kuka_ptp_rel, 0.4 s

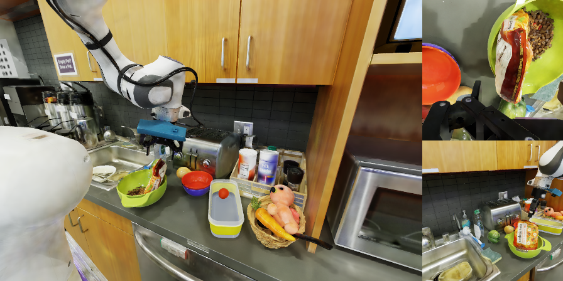R joints 27 -18 -12 -156 22 144 -39, 389 147 202, 4 30 -95, -58 78 22, 87. Camera 3 -319 469, 80 50 -33, 53 -84 1

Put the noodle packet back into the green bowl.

PTP_REL {A1 2.80, A2 5.21, A3 -0.71, A4 -0.22, A5 4.89, A6 5.18, A7 -3.44}
